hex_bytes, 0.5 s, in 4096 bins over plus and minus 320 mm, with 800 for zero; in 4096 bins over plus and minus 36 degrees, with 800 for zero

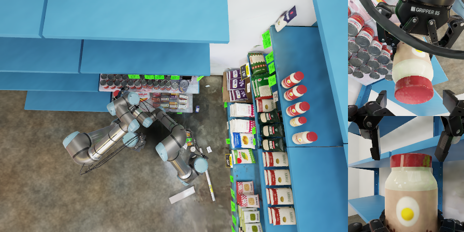R -358 1412 440, -74 1 67, 67 0 74, 70. L -358 1323 438, -55 76 35, -54 0 -84, 87. Camera 1656, 5 98 20, 100 -5 0

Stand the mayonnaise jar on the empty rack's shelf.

81E7FD811800800800A9E800800800800800800014
